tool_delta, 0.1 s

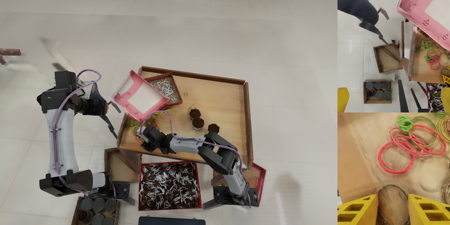R -106 945 374, -53 77 34, 54 0 84, 30. L -313 661 411, 3 89 45, 100 -1 -5, 94. Camera 957, 2 86 51, 100 -2 0

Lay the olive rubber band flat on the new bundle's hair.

R512500484500500500497 L500500500
